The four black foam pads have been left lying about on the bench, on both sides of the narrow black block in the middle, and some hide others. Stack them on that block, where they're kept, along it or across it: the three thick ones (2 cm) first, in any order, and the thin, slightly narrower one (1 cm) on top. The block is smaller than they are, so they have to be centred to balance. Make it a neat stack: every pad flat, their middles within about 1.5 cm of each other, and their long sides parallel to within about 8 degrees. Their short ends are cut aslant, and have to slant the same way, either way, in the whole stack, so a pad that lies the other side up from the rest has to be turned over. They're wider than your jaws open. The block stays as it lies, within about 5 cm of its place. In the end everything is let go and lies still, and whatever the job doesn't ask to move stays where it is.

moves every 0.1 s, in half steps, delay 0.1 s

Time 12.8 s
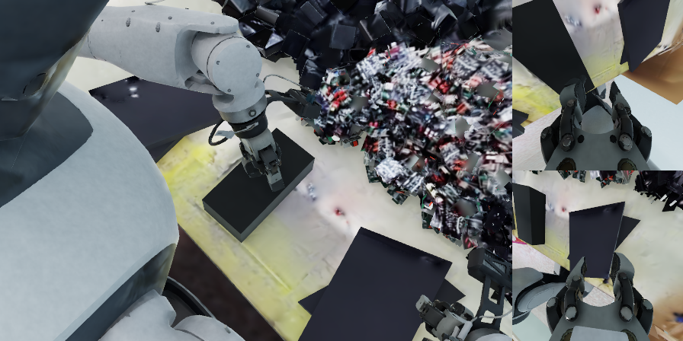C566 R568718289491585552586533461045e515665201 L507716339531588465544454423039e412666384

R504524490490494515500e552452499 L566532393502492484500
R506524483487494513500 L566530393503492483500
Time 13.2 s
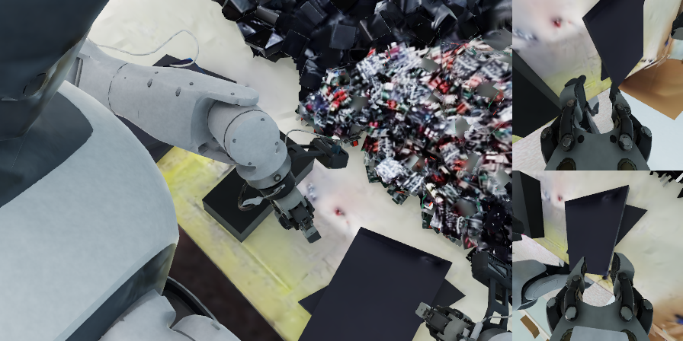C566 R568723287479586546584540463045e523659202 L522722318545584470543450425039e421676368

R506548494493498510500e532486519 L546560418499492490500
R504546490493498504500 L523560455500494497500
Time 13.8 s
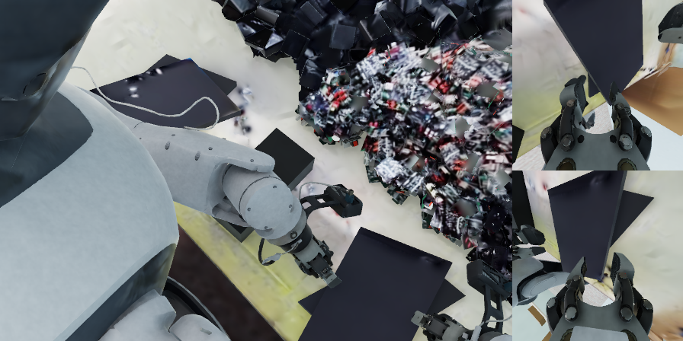C566 R568733286474587542582543462045e527659206 L530734305551582473543449426039e424682351

hold
hold
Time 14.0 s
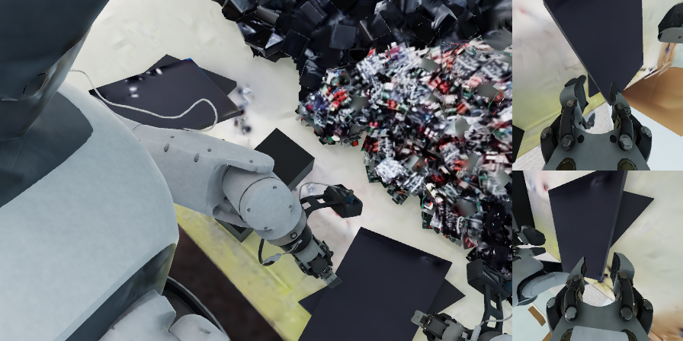C566 R569733286474587542582543462045e528658206 L530734305551582473544449426039e424682350

hold
R499518501 L503516500
R497534503 L504534499
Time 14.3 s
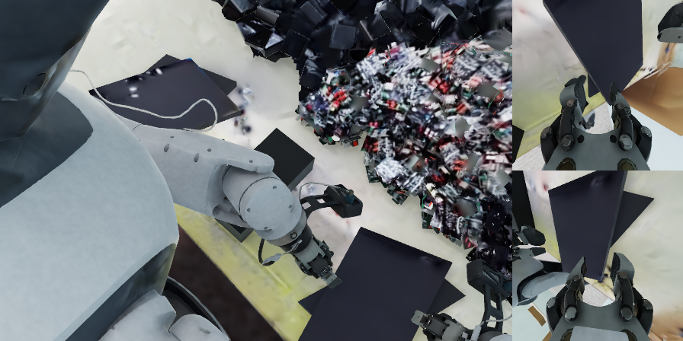C566 R569734286474587542582543462045e528659206 L530735305551582473543448426039e424682350

R487542507 L504544499500500500500
R486542511 L507542496
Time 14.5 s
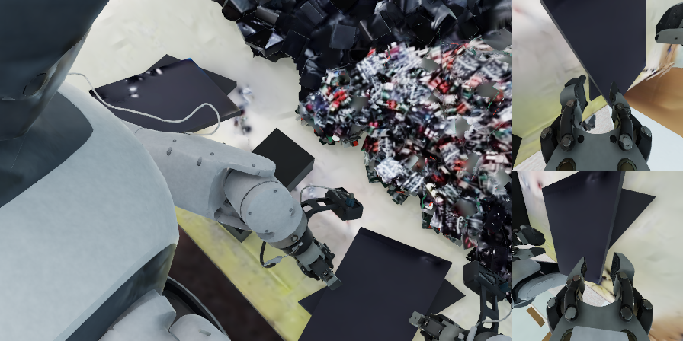C566 R568738286474587542582543462045e527660207 L531738305551581472542448426039e424682349

R479524513 L514526492
R476508515e503496497 L520508486
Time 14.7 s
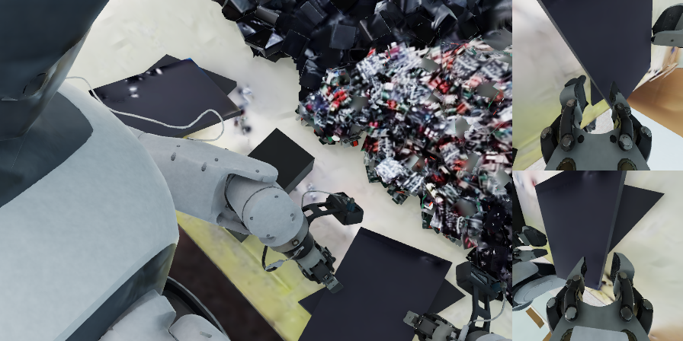C566 R567741287474587542582543462045e527662208 L532742304551581472542448426039e425682347

R479498513e506490494 L521496487
R482498504 L517494494
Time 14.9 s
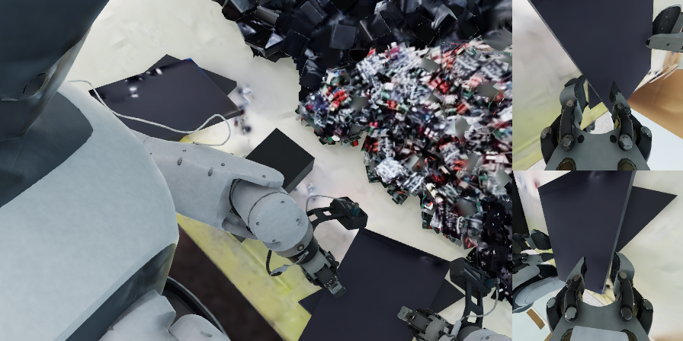C566 R565741289474587543582543462045e527662208 L534742302551581472543448426039e427682345

R483498506 L510494496
R486500506 L507492496
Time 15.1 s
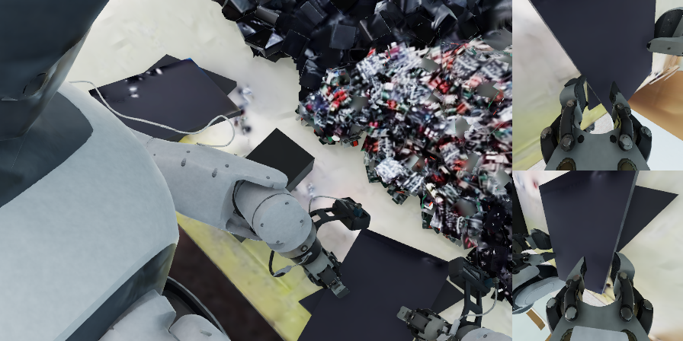C566 R565741289475587542582542461046e527661207 L535743302551582473543449426039e428681345

R487482507 L506474494
R486466508 L506458494
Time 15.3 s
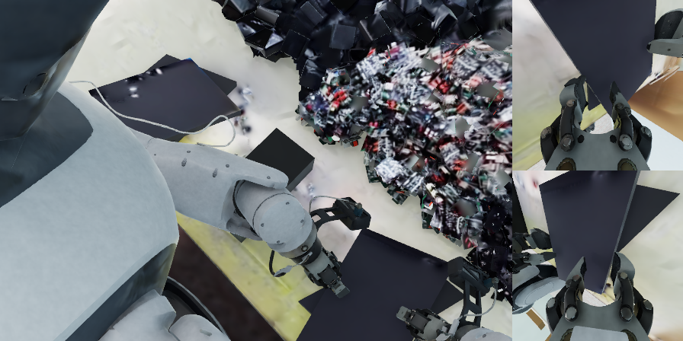C566 R564741289475587542582542461046e527660207 L534742303550582473544449426039e428681345

R482438515 L501430501
R472422522 L494412508
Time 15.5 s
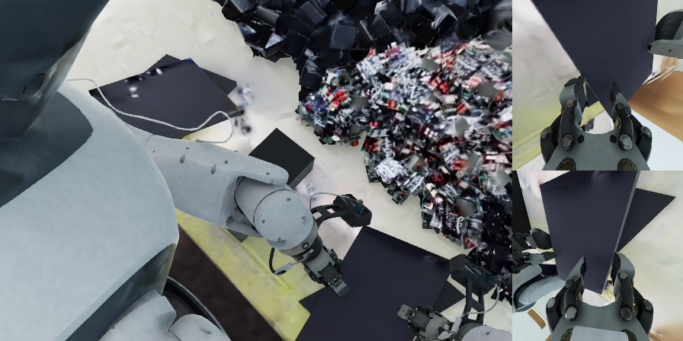C566 R564736289475587542582542461046e527658206 L534738303550582473545449426039e428681347

R449428545503500503500 L477416534500506494500e470504538
R428442563503502503500 L456430555500510494500e452506548
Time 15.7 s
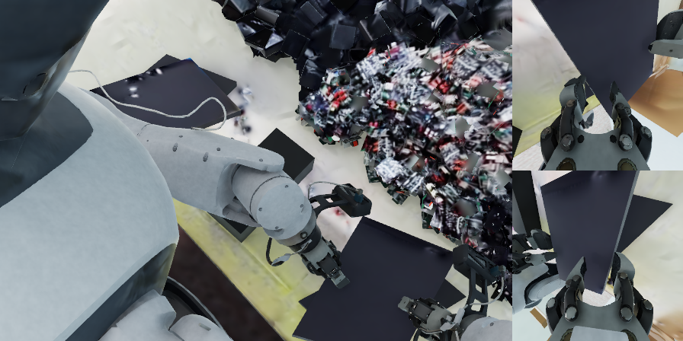C566 R562728292476588542581542459046e528655204 L532730305550582473544449426039e426681350

R410466577504500504500 L442460572499508496500
R405486583504502504500e496526518 L437480576499508496500
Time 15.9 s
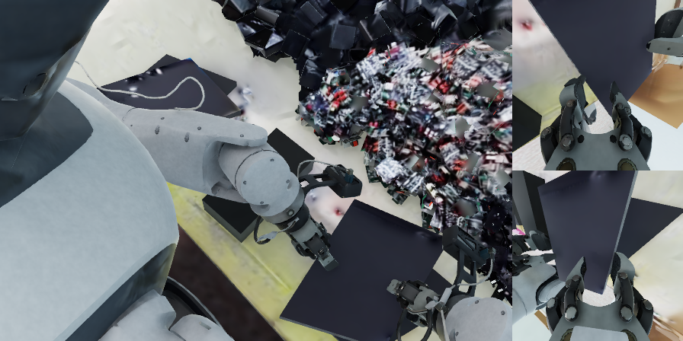C566 R556724298477588542580542457046e528655204 L526725312549582471541449425040e420681356

R401496587504502504500e493538527 L432494579499508499500
R402494586506500503500 L432492576500508497500e419498538
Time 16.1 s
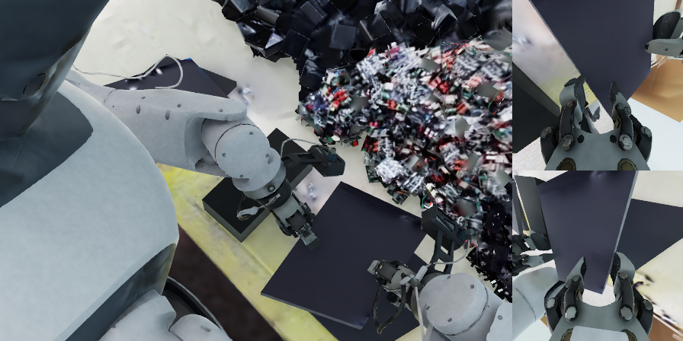C566 R548723305478588542579542455046e527658206 L519724321549582470539449424040e413681362

R402494589506502503500 L430492577500508497500e418496531
R402494589504502504500 L430496577499506499500
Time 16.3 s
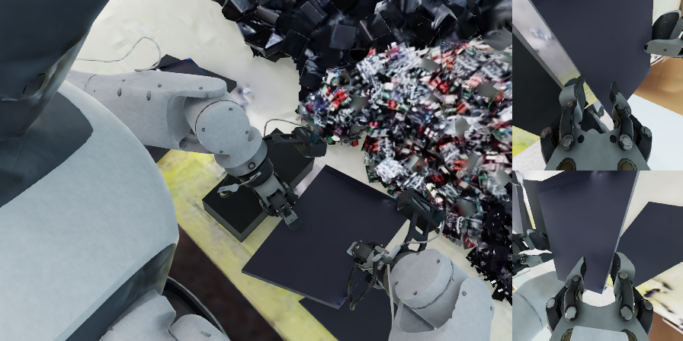C566 R541724313479588543578541453046e527663209 L512724329548582469537449422040e405681366

R400492590506502506500 L430496577499506499500
R400490590506502506500 L430496577499508499500
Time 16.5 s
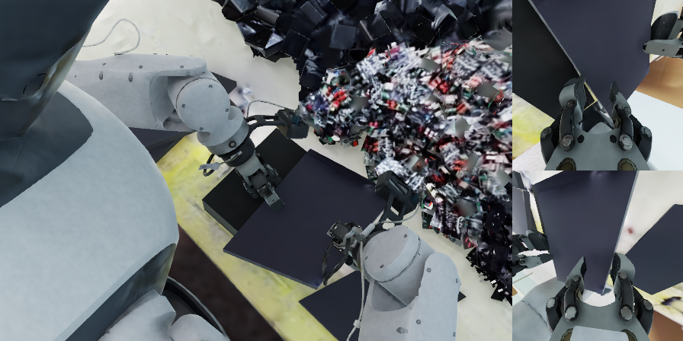C566 R533724321481588544577541451046e526668214 L505724338548582467535448422040e396679370

R399490589504500504500 L429496576499508499500
R401490587506500503500 L429496576499506499500
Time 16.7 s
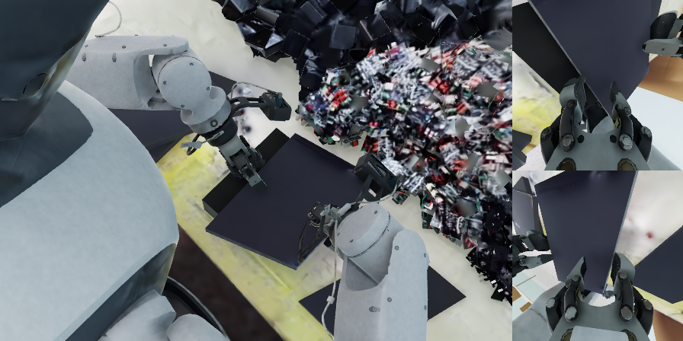C566 R525724329482588544575541449046e524673221 L497724347547581466532448421040e389676374

R413502574506500503500 L439508563499506499500
R425514560504500504500 L450520552500506500500e458486500
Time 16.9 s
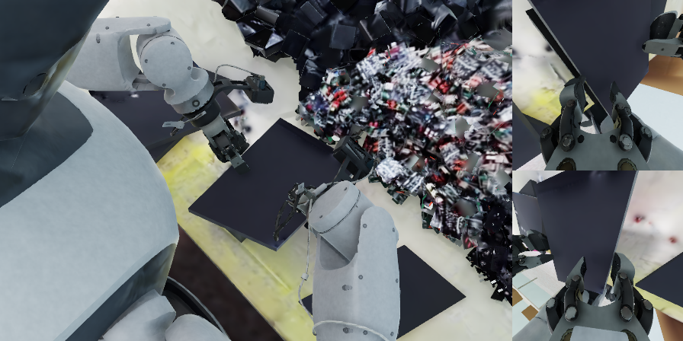C566 R517724337483588545574541448046e523677227 L490724355546581465531448420040e382673376

R449522536503498506500 L472528525e479500490
R470524518503496506500 L489530506
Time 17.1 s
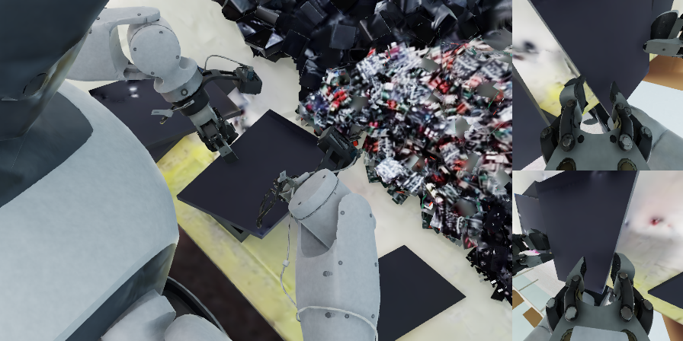C566 R513726341483587546574542447046e521680231 L486726360546582465529449419040e378671377

R483516506 L500516492
R483506503 L501504487
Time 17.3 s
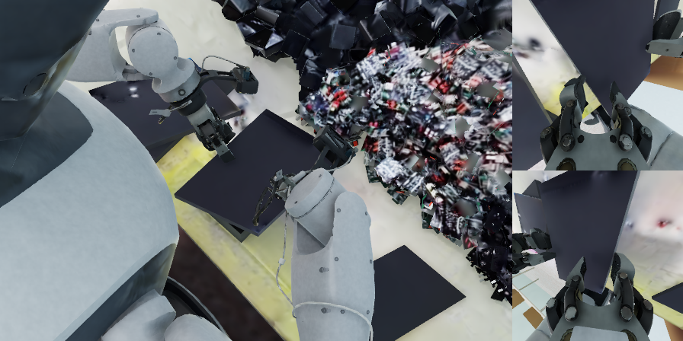C566 R512728343482587546574543448046e520681232 L484730362545582465530449419040e377672376

R484500504 L503498489
R486498503 L503498489
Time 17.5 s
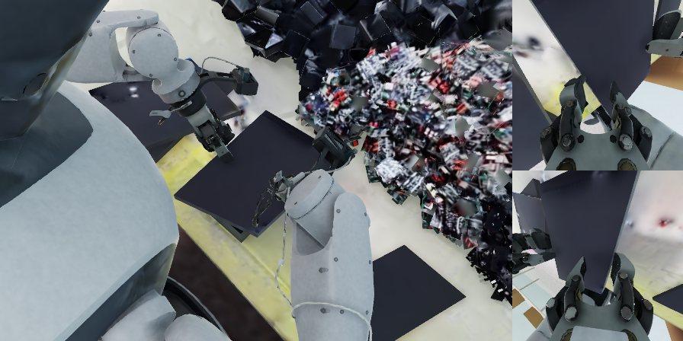C566 R511729343482587546573543447046e519681232 L484730362545582465530449419040e377672376

R486498503 L504498490
R486496503 L504498490
R486496503 L503496489
R486498503 L503496489
R487504501501496501500 L501502490497500497500
R490512501501494501500 L500508492497498497500
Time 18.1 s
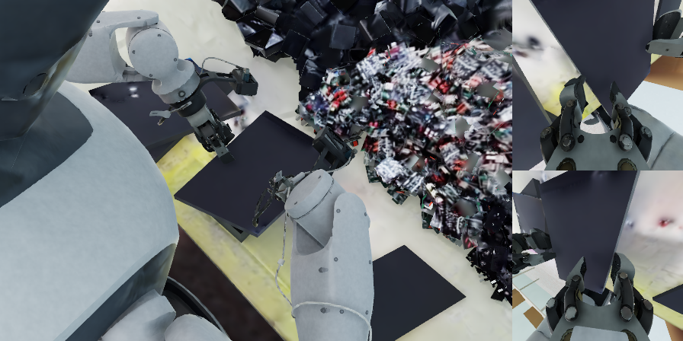C566 R511729343482587546574543448046e519681232 L484730362545582465530449420040e377672375

R497514494500494503500 L492508497
R504510487 L486506503
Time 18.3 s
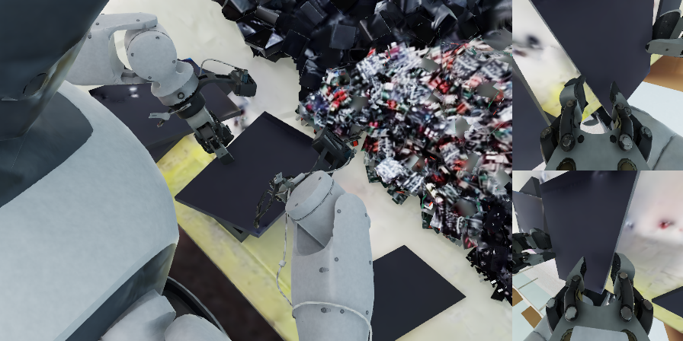C566 R511730343481587546575543449046e519681232 L484731362547581465530448420039e376672375

R519486476 L470486518
R534462466 L462462532
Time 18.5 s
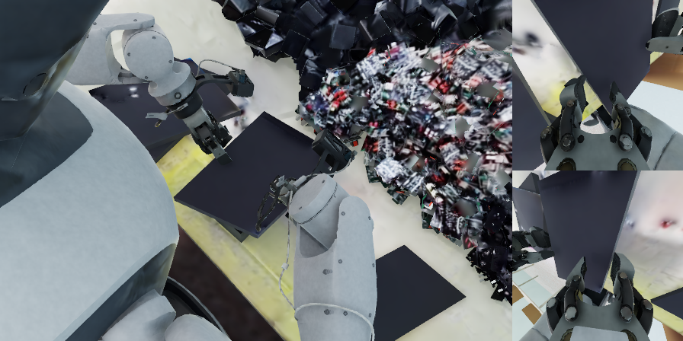C566 R512730341479586546575544450045e520680231 L482731362547581464530447420039e374671375

R494446500500500500500 L452450559503500503500
R446444531500500503500 L442450572503502506500
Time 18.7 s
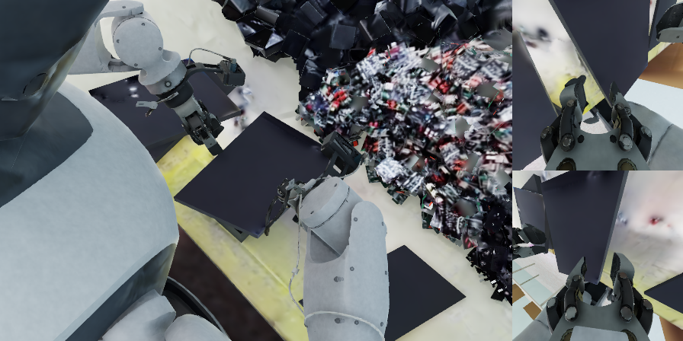C566 R514726339480587545574544449045e521679230 L478726366546581463530447421039e371667377

R402462557503496506500 L437476587504504507500
R391486569501496507500 L437500590503504506500
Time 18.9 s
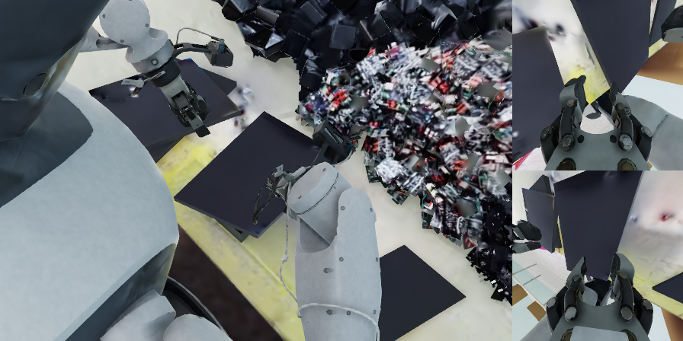C566 R510722341479587545574544449045e522679232 L473722371545582463530448420039e367664379

R379496571500494508500 L433512594503502509500
R382496571500496508500 L432510593503504509500
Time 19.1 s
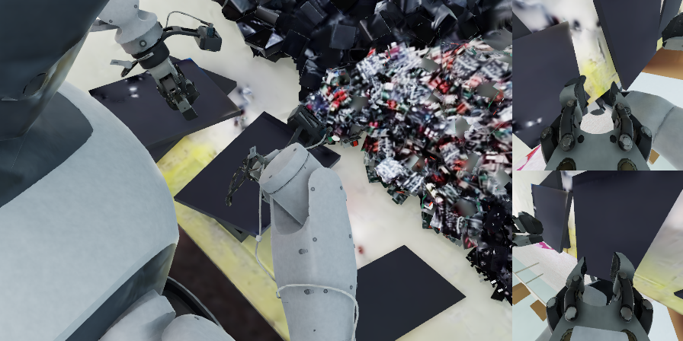C566 R497720349477586545573546449045e519683242 L465722382542583463528449419039e364659382

R382496571500496508500 L432508593503504509500
R382496571501496507500e429524582 L434508596503502509500
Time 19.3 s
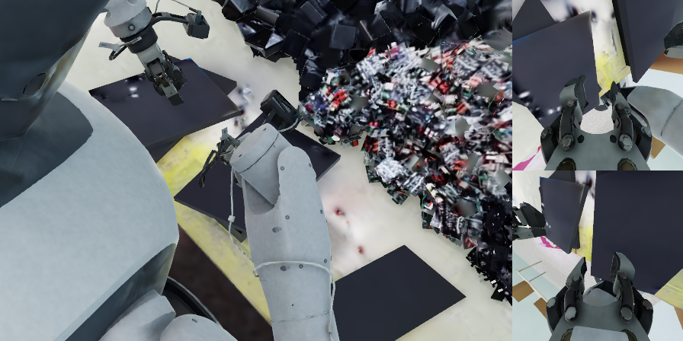C566 R485720356474586544572548450045e514685251 L458723391539584462528450418039e363655384

R382498571501496507500e416520580 L436508594503502509500
R375500567500498511500 L434508593501502507500
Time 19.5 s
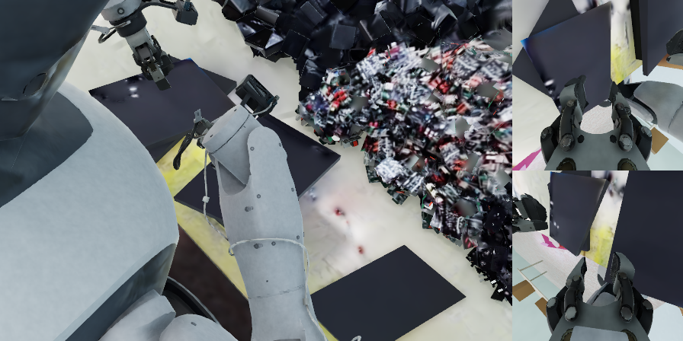C566 R474720364473585545572549451045e508687259 L451724400535586462527452417039e362653385

R395526556499498510500 L444524580503502506500
R413552546499498507500 L454540568503502506500e518490518
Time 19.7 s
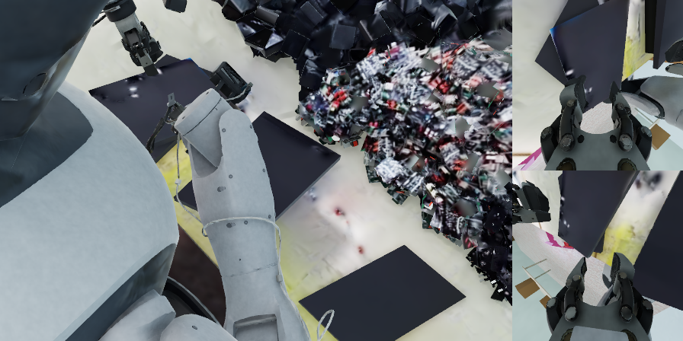C566 R463721371470584545570551451045e500689266 L445725409533586462527453416039e363652387

R449560522e425508509 L474540534e515492516
R473550504e441508494 L490532515
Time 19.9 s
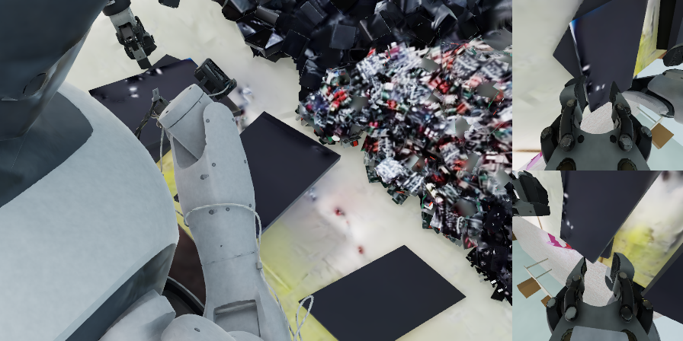C566 R457727375469584545570552452045e493689268 L441730414532587462527454415039e365651388

R490528499 L499518504
R494510497 L499506501
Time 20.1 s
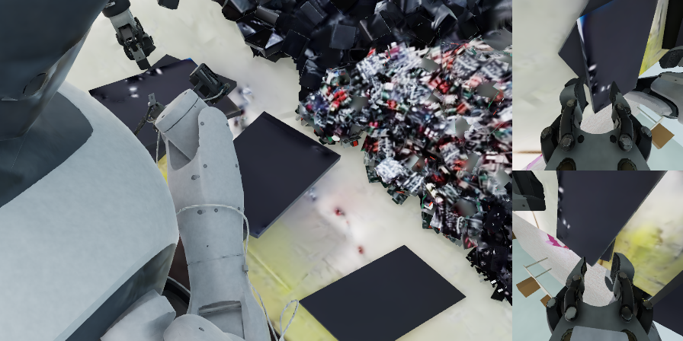C566 R455731375468584544570552451045e488690268 L441732416531587462527454415039e366651389

hold
hold
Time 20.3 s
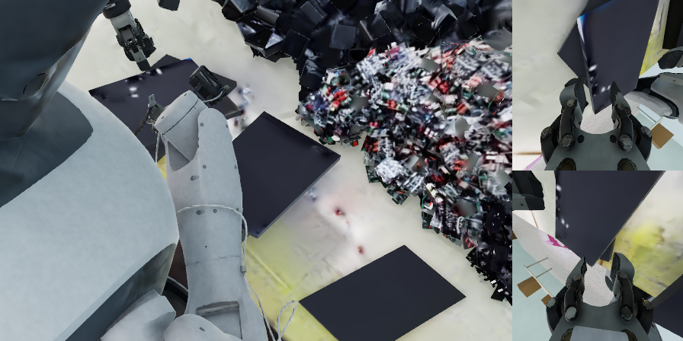C566 R454731375467584544569553451045e487690268 L441733415531587462527454416039e366652389

hold
R500518503500500500494 L499518499500500500506
R500536503500500500494 L500534497500498500506
R496544504 L501542487
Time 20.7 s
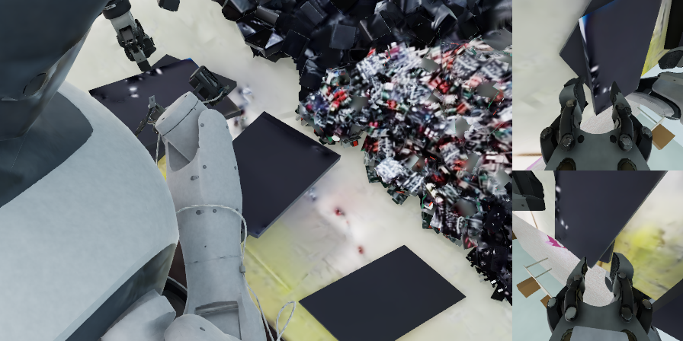C566 R454733376468584544570553451041e487690268 L441735416531587463527454415042e367653388

R494544508 L502542484
R490526518e474496517 L506524477
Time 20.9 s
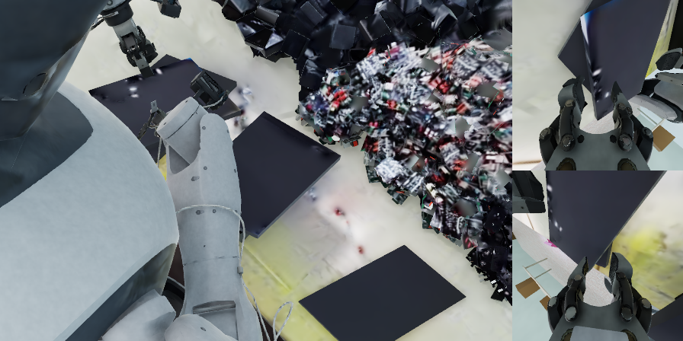C566 R454738377468584544570553451039e485690268 L441739415532587463528454416044e368654388

R489508523e476492524 L509508472e494490503
R484494521 L509498477e491486506
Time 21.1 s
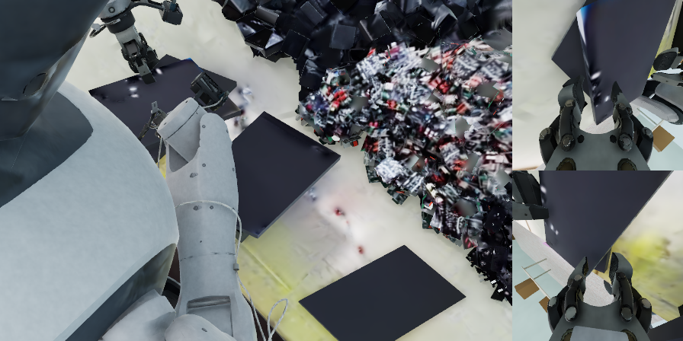C566 R453740378468584544570552451039e483690270 L442741413532587463528454416044e368655387

R491494517 L503496483
R494494511 L509496483
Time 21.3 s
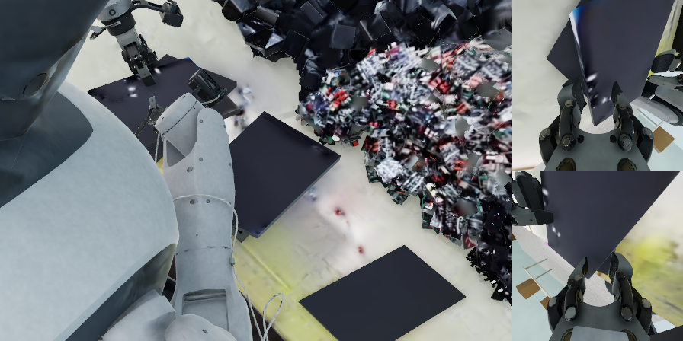C566 R453740380468584543569552450040e482689271 L442740412531588464529455415045e367653388

R496494507 L510498482
R494474506 L510480482
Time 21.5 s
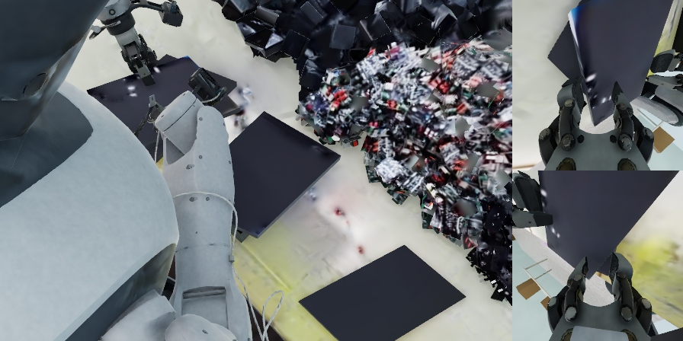C566 R453740380468584543569552450040e482689272 L441740412531588464529456415046e366653388

R494454506 L510460482
R501420504 L517430477
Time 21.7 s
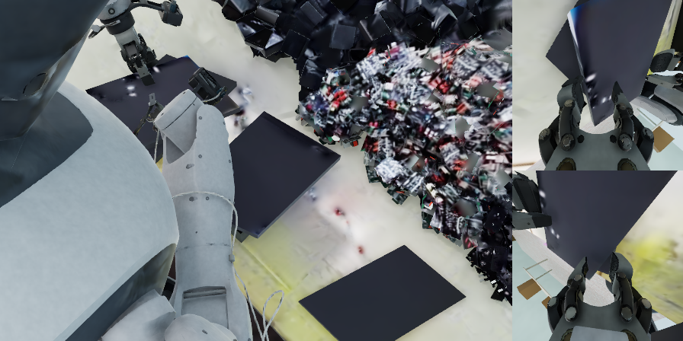C566 R453739380468585542569552449040e482689272 L441738412530588464529456415047e365651388

R508398500503494500500 L523408469497500497500
R538406479504488499500 L547414445499494496500
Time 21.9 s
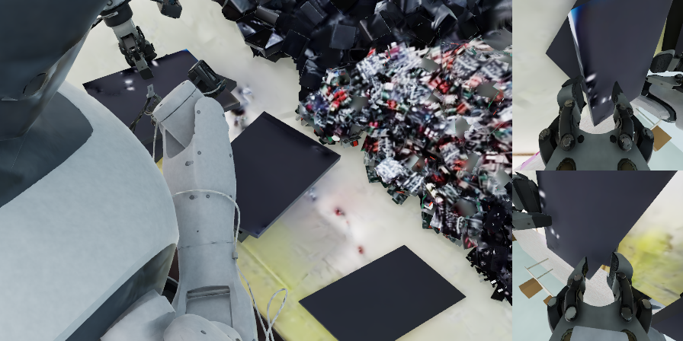C566 R453731379467585541569551449040e485688273 L442730411530589465531456416047e363648389

R564422459507482499500e564502476 L566432421497490494500
R585458441504482499500e568504455 L580462399494490494500
